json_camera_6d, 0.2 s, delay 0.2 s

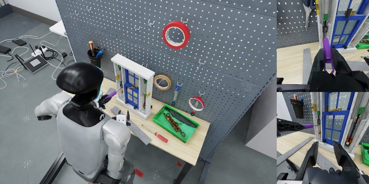R -83 115 1058, 5 -77 64, 100 4 -3, 38. L -176 30 1096, 65 -36 66, 73 53 -43, 19. Camera 1014, 0 -64 -77
{"right": {"position": [-0.083, 0.115, 1.058], "rotation": [0.002, -0.638, -0.770, 0.999, 0.041, -0.031], "gripper": 0.038}, "left": {"position": [-0.176, 0.030, 1.096], "rotation": [0.197, -0.768, -0.610, 0.730, 0.530, -0.432], "gripper": 0.019}}

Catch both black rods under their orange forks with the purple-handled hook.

{"right": {"position": [-0.083, 0.115, 1.058], "rotation": [0.002, -0.638, -0.770, 0.999, 0.040, -0.031], "gripper": 0.039}, "left": {"position": [-0.178, 0.064, 1.132], "rotation": [0.271, -0.801, -0.534, 0.725, 0.535, -0.434], "gripper": 0.000}}
